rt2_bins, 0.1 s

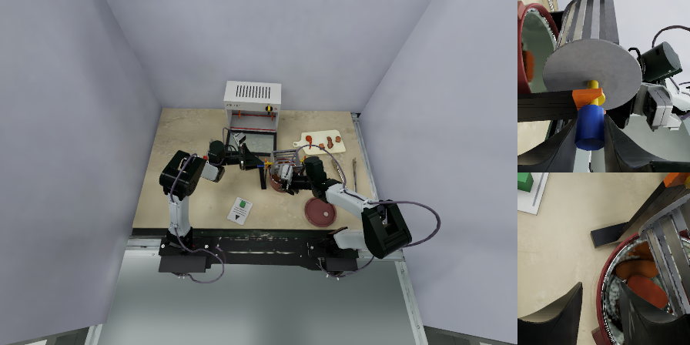R 253 -89 97, 25 82 -51, 97 -19 16, 31. L 323 1 158, 12 -99 0, -14 -1 99, 23. Camera -156 20 979, 47 -1 -88, 1 -100 2

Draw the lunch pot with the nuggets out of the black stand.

0 128 128 128 128 128 128 166 128 128 128 128 128 128 255
